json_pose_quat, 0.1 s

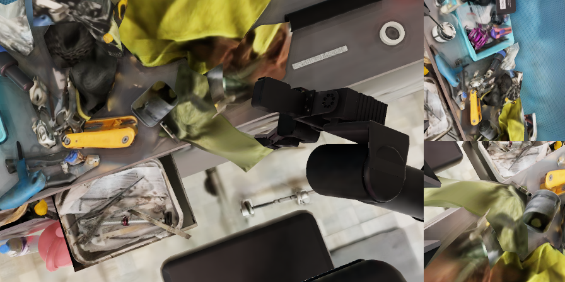R 356 -106 73, 29 42 -86, 85 -53 2, 63. L 255 437 250, 76 -29 -58, -37 -93 -2, 107. Camera 229 47 899, 15 -5 -99, -34 -94 0
{"right": {"position": [0.356, -0.106, 0.073], "rotation": [0.119, -0.842, -0.470, -0.237], "gripper": 0.063}, "left": {"position": [0.255, 0.437, 0.250], "rotation": [0.078, 0.872, -0.174, 0.451], "gripper": 0.107}}

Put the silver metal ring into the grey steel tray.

{"right": {"position": [0.365, -0.141, 0.075], "rotation": [0.108, -0.858, -0.446, -0.229], "gripper": 0.064}}
